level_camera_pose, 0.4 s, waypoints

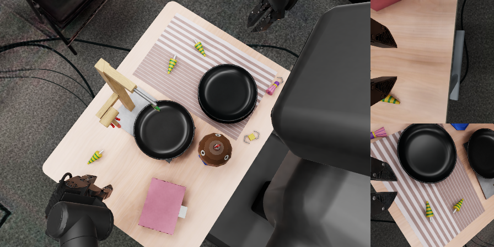R 209 855 491, -38 91 -19, -44 0 90, 19. L -268 981 9, 9 98 17, -88 0 48, 49. Camera 1058, 0 98 21, 100 0 0
R552714373462591481456500590019 L433745252509598517412500548049

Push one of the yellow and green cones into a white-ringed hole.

R552714373462591481456500590020 L428745264503599517424491565038
